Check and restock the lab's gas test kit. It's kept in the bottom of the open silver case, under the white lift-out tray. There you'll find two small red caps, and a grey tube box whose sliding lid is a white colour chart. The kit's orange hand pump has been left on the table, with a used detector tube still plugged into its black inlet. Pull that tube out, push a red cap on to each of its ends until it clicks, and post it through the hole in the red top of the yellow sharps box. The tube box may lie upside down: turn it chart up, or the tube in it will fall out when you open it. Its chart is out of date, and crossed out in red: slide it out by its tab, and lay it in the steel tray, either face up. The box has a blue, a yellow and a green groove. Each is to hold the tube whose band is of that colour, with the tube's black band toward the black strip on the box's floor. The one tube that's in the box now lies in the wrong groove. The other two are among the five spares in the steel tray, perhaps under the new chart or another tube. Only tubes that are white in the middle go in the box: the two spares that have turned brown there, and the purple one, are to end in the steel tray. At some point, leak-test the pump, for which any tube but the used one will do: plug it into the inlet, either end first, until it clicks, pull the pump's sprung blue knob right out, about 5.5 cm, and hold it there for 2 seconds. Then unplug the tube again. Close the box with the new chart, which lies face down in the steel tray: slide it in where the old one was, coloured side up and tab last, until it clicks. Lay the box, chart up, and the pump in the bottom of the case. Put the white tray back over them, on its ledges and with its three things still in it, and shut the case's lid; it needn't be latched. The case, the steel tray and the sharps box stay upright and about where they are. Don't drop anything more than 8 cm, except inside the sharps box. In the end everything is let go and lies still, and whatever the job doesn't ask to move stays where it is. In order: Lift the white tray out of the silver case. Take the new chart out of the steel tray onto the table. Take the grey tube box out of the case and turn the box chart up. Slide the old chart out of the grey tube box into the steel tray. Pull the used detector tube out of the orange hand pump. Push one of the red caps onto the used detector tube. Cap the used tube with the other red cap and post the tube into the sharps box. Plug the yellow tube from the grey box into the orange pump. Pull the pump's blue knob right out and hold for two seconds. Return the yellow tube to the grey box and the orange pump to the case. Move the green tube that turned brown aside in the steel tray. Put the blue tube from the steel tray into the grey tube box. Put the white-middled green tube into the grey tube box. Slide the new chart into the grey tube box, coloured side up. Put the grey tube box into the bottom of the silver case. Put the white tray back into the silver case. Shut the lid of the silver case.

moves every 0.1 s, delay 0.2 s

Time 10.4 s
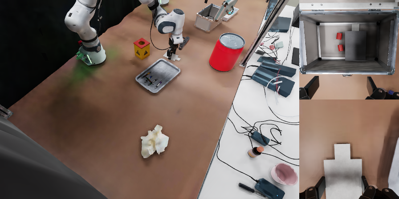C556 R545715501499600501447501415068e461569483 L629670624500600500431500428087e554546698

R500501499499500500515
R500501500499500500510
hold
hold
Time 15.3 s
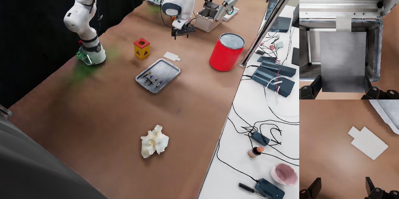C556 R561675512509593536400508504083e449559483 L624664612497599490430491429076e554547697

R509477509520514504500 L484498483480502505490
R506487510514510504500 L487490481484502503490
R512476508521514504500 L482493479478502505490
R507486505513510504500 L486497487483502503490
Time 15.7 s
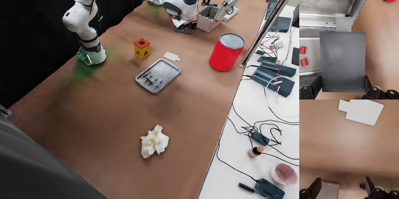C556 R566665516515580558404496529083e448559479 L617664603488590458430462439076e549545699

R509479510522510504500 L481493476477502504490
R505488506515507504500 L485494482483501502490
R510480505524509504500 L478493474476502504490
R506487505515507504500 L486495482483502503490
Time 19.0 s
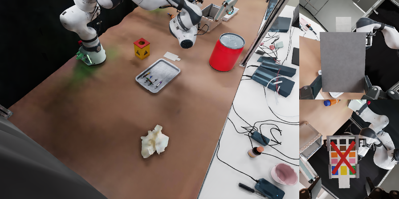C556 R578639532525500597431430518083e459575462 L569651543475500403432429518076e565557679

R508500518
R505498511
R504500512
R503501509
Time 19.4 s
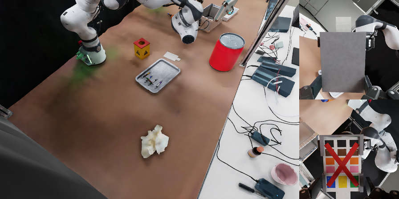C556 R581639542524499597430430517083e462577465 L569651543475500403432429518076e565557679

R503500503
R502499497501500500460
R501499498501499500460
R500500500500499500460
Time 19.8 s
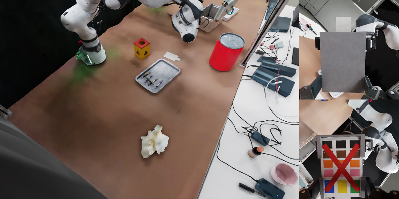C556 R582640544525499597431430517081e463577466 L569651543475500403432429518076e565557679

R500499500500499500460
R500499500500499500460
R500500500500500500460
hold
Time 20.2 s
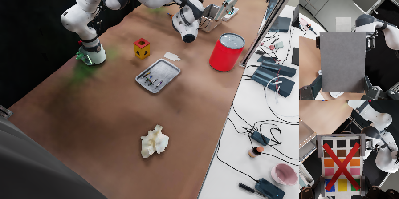C556 R582640544524499597430430517077e463578466 L569651543475500403431429518076e565557679

hold
hold
L499500500500500500514
L499500499500500500512
L499500499500500500512
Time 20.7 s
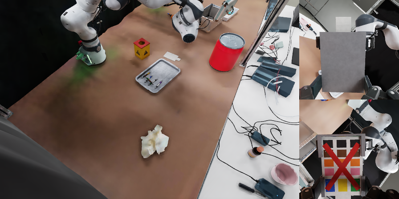C556 R582640544524499597431430517077e463578466 L569651543475500403432429518076e565557679

L500501500501500500507
R498500492 L504501509
R496500484 L506500517
R493511484489499486490 L512506533507500501500
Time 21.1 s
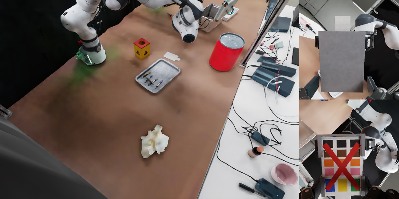C556 R582640543524499597430430517077e463577466 L569651544475500403432429518087e564556680

R492522490478498472490 L516512541514500501500
R494528502472495467490 L520520537527499501500
R495528506472493466490 L519526528536498502500
R496529504472490466490 L520530521540496501500
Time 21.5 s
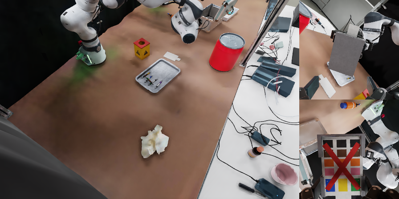C556 R579647539523515596411464527077e461575466 L575657559475519405433426502087e559551686

R495530503473489466490 L519529520536495501500
R497517501484493481490 L513520514522497500500
R497516502484491482490 L510517512519497500500
R498511498488492487490 L510515510516496500500
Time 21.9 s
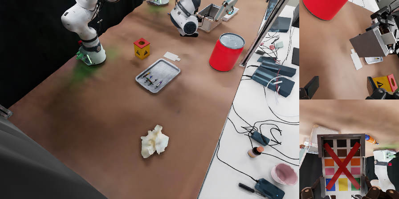C556 R577657541522538590403514518077e460572472 L582667567480561424435433463087e552548689

R498517501483490483490 L511517512520496499500
R498511501489492487490 L510514510517496499500
R498517501484489483490 L513518514520496499500
R498511499489491487490 L511516512519495498500
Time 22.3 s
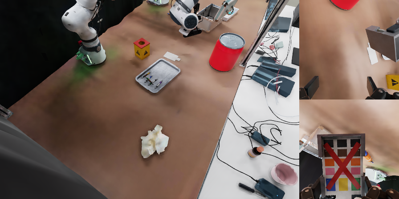C556 R576663541520550584408538500077e460570475 L586673572485579440438445444087e552549687

R498517501483488484490 L512518513521495498500
R498511501489490488490 L511517513519494497500
R498517501484485486490 L514519515522493497500
R499511499489488489490 L513515512518494496500
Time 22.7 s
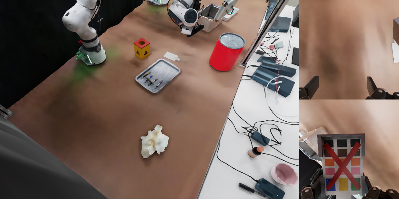C556 R575669542519561577420555476077e460570478 L591680578490592463442465427087e553550684

R500517500484485486490 L517519515524493495500
R498522502479475479490 L515517514521493495500
R496529502474470478490 L515515511519495495500
R497529503476468480490 L506506501507498498500
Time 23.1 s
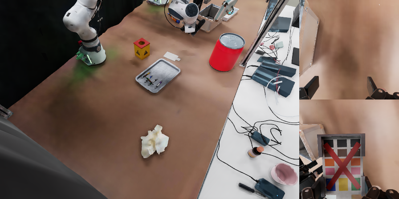C556 R573677542515574565448562441077e461570482 L596687586498600494449494414087e555553679

R498528500476466482490 L502502502
R499528499477465485490
R499527501477464487490
R498527501478462490490
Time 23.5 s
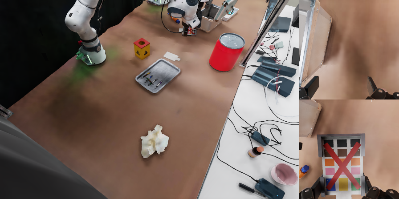C556 R571689543510590543504543410077e464573489 L598689586500600500450500413087e556556675

R499526500479461492490
R500525500480461495490
R500526501480460497490
R500525500483465499490
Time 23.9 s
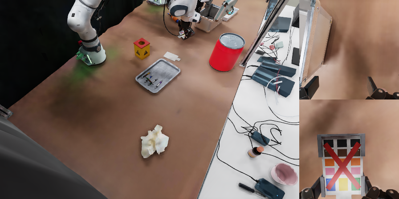C556 R569701544503598519560513421077e468579497 L598689586500600500450500413087e556556675

R501523501486471500490
R502518498493485500490
R503514498498497500490
R504511497
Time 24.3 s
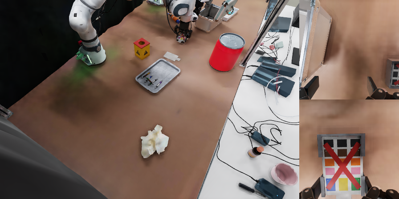C556 R568711545499600500587501451077e472586503 L598689586500600500450500413087e556556675

R503510499
R502506502
R501504501
R501504500
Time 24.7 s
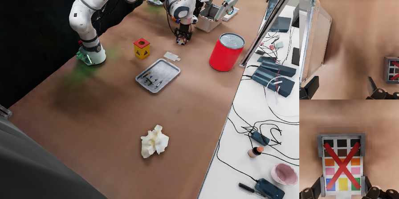C556 R569714544499600501587501451077e473589503 L598689586500600500450500413087e556556675

R501504500
R501504500
R501504500
R501504500
R501504500
R501504500
R501504500
R501504500
R501504500
R501504500
R501504500
R501504500
R501504500499500499514
R501505500499500499510
R500504500499500500510
R501503499500500500506
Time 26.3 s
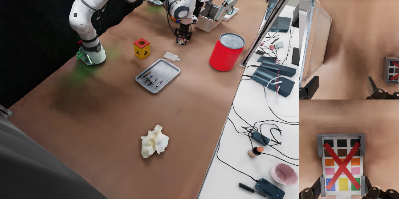C556 R569714544499600500587501451081e473589503 L598689586500600500450500413087e556556675

R503489499
R500482500
R493473492509500495460 L497502496500493500500
R487470483518500490460 L493504492499486500500
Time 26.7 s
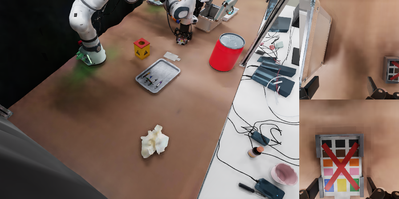C556 R570712544500600500587500451087e471586500 L598689586500600500450500413087e556556675

R480475467526500485460 L487508482498472501500
R477483468528499485470 L482511475498460502500
R485493485519499490480 L489507483499476501500
R491494492512499494491 L489507483499475502500
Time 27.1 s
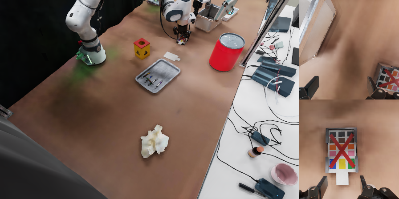C556 R565701534518593531587500451053e464574485 L593691580498600497488497401087e555557672

R496491500510499495500 L487507480498461503500
R496494498507500496500 L479513472498455504500
R496501493 L475514469499455505500
R500500505 L482511473499456505500
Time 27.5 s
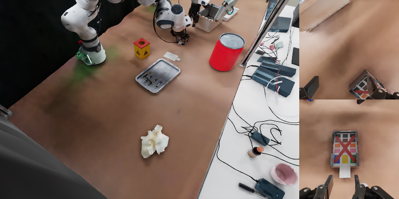C556 R562699530524587544587500451043e461573471 L585695571496600493539495408087e554561667

R500499506 L484509474500458505500
R500501498 L486508481500470504500
R500500498 L491507487500481503500
L500502495500491501500
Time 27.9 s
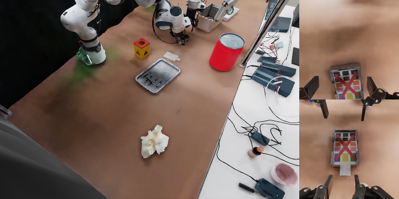C556 R562699531525587544587500451043e460573469 L577699560494599489583499444087e550565660

hold
hold
hold
hold
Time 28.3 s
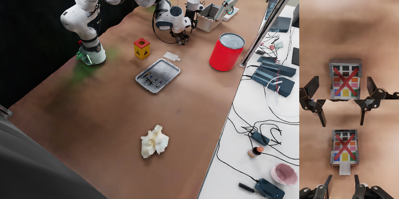C556 R562699531524587544587500451043e460573469 L577700559493599488587500451087e549567658

hold
hold
hold
hold
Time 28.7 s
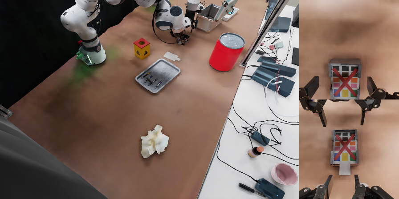C556 R562699531524587544587500451043e460573469 L577700559494599488587500451087e549567658

L501507500
L501514500
L501521499
L501523499499501500500
L499519498
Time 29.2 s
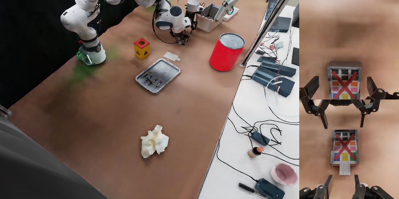C556 R562699531524587544587500451043e460573469 L578705560494599489587500451087e550569656

L500516498
L499511497
L499511498
L499506498
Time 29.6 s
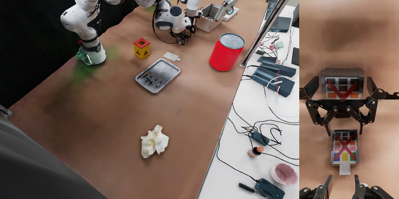C556 R562699531524587544587500451043e460573469 L578712559494599489587499450087e551573653

L499502499
L499498499499500501460
L499499500500500501460
L499499500500501501460
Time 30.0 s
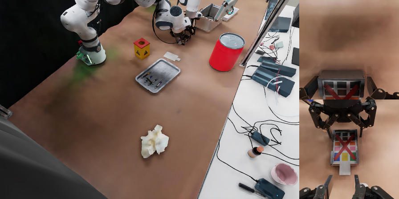C556 R562699531524587544587500451043e460573469 L578714559494599488587499450085e551574652

L499499500500501501460
L500500500500500500460
L500500500500500500460
hold
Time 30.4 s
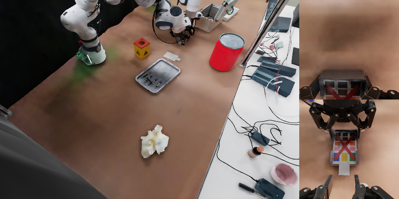C556 R562699531524587544587500451043e461573470 L578713559493599489587500450077e551574652

hold
R501507503496500502500
R503513507492501505500
R507519512488501506500
R508521513487501506500
R506520505491501504500
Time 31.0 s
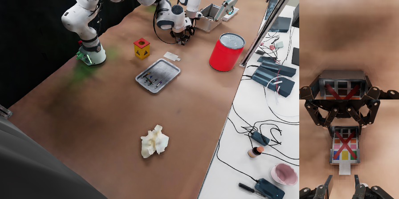C556 R562703534519591536587501451043e463574477 L577713559493599489587500450077e551574652

R506516502496501502500
R504513500
R503511501
R502507503
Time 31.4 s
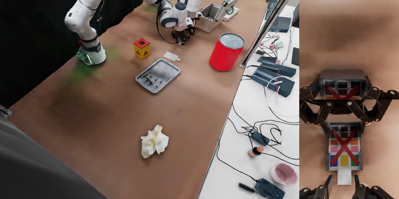C556 R564710536516595528586501449043e467576486 L577713559493599489587500450077e551574652

R502503501
R501501499499500499460
R500501500499499499460
R500501500500500499460
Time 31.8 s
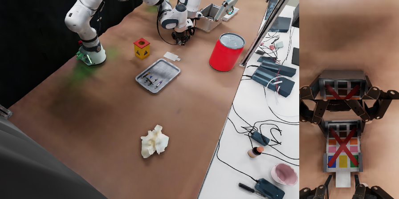C556 R564711537516595528586500449041e468578486 L577713559493599489587500450077e551574652

R500501499500500500469
R500501499500500500472
R500500499500500500472
R500500499500500500472
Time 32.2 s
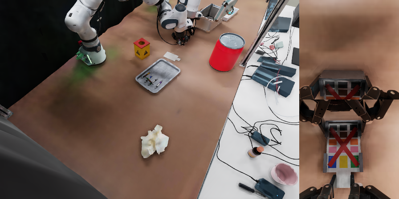C556 R564711537516595528586500450028e467578486 L578713559494599489587500450077e551574652

R497500495
R495500490
R491500485
R490500484
R484500475
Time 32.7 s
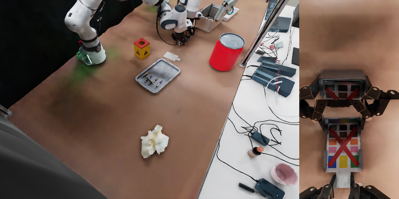C556 R563712534516595528586500450028e466577484 L578713559494599488587500450077e551574652

R479499467
R475499459
R475498461
R481496472
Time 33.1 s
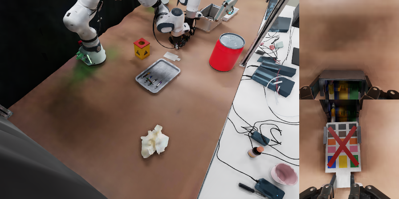C556 R555712520516595527586500450028e462573478 L578713559493599489587500450077e551574652

R486495480
R494496493
R498498500
R500499504
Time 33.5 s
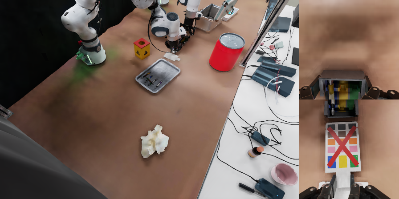C556 R549711509516595527586500449028e458569472 L577713559493599489587500450077e551574652

R500499503
hold
hold
hold
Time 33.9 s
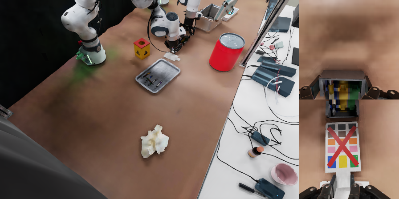C556 R549711510516595528586500450028e457568472 L577713559493599489587500450077e551574652

R499492498 L500491499
R498484496 L500483499500501500490
R495467494 L500481491501521499490
R493457493 L500487484502539497490
R485469483499518506490 L501494476502545498490
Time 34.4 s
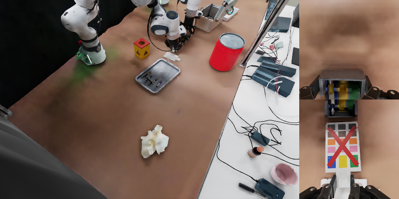C556 R549704509517595528586499449028e453565473 L577708558493599490579499439077e552574653

R478489474498537511490 L501497475501546499490
R476505471496543510490 L500495476501546501490
R478504472496543508490 L501495477501546501490
R478503469496544507490 L500495477501546502490
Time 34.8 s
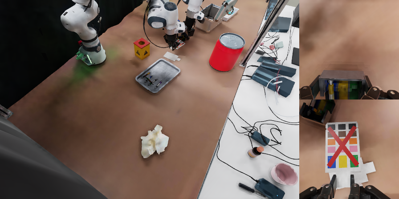C556 R542697499515597519556507418028e444556477 L577706550491600498521500402077e556579650

R477503468496544506490 L499496476501546503490
R478504470496544504490 L500504481501534503490
R477504470495544502490 L501514486501522502490
R479503471495542500490 L500518494500511501490
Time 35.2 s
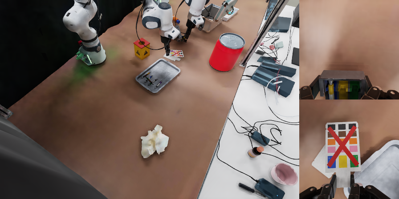C556 R532698486514599505492506400028e439553483 L576705542488599506459500409077e560589646

R486502482496526499490 L500509496
R486501482496526499490 L501505498
R491501487498521500490 L500502499
R492512488497513500490 L500508499
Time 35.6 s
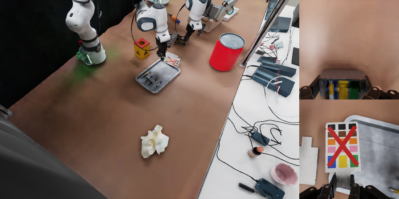C556 R526699477514599493446502416028e437551486 L576711541488599507450500413077e562596643

R495524493499511499490 L500509498
R497527495499507499490 L500507498
R500521498 L501503498
R502512500 L501502498
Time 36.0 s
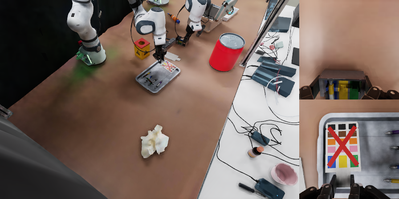C556 R522707474512599489433500426028e440553486 L576713541488599507450500413077e562597643

R501512500 L501502498
R501509500 L501502498
R501503500 L500502498
R501499499499500500518
